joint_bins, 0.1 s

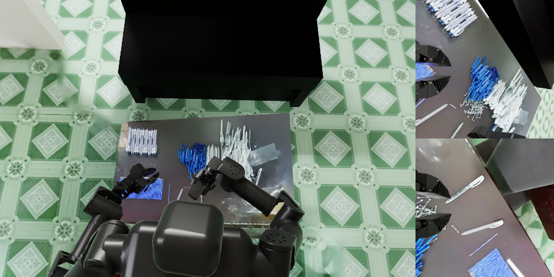R joints -28 -25 62 -97 39 -3 86, 254 3 104, -28 20 -94, 52 85 3, 26. L joints 35 35 4 -135 7 44 -30, 308 214 156, 50 -46 -73, -67 -74 1, 16. Camera 80 -37 1467, 30 1 -95, 8 -100 1

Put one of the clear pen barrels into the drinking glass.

125 137 133 138 131 125 125 70 129 124 134 130 128 128 127 43
